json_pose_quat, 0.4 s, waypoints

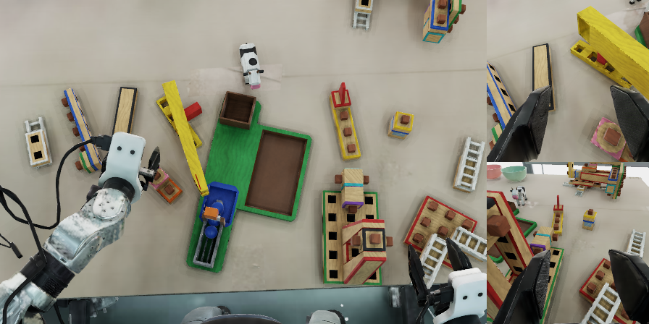R 188 -270 148, 95 15 -25, 15 -99 -2, 52. L 377 170 89, 83 -16 -53, -26 -96 -11, 51. Camera 78 5 928, 31 -1 -95, -2 -100 0
{"right": {"position": [0.188, -0.270, 0.148], "rotation": [0.054, -0.790, -0.056, -0.608], "gripper": 0.052}, "left": {"position": [0.377, 0.170, 0.089], "rotation": [0.015, 0.864, -0.141, 0.484], "gripper": 0.051}}

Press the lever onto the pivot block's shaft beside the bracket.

{"right": {"position": [0.211, -0.285, 0.154], "rotation": [0.051, -0.787, -0.068, -0.611], "gripper": 0.053}, "left": {"position": [0.412, 0.254, 0.106], "rotation": [-0.062, 0.889, 0.042, 0.451], "gripper": 0.052}}
